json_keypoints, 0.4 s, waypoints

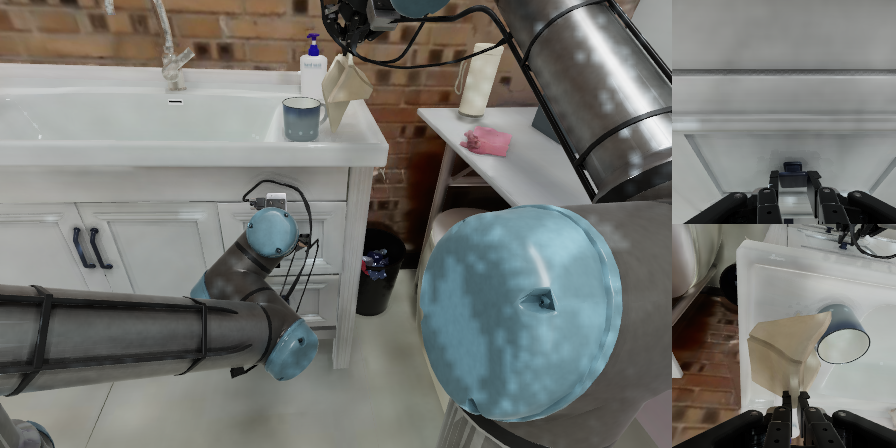R 633 -107 785, 65 11 -75, -16 99 0, 9. L 560 34 373, 74 0 -67, 0 -100 0, 29. Camera -102 -5 897, 81 -11 -58, -10 -99 5
{"right": {"points": [554.2, -119.6, 874.8, 635.1, -120.7, 785.1, 630.5, -92.6, 785.1]}, "left": {"points": [470.6, 33.6, 453.4, 560.1, 9.5, 373.3, 559.9, 58.6, 373.4]}}

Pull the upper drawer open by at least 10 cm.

{"right": {"points": [519.3, -119.9, 883.6, 596.8, -113.3, 791.7, 592.7, -93.7, 791.8]}, "left": {"points": [470.7, 33.6, 453.4, 560.2, 18.3, 373.3, 560.1, 49.8, 373.3]}}
